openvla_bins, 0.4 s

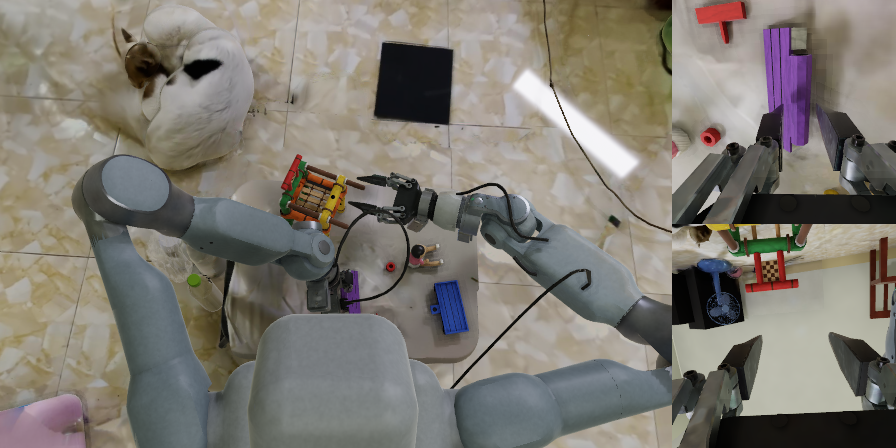R 43 -65 1084, -94 -21 26, -31 87 -39, 56. L 15 157 1268, 23 34 91, -97 13 20, 26. Camera 1285, 0 -35 -94

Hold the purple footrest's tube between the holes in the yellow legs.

128 128 128 128 128 128 143 129 131 135 129 128 128 68
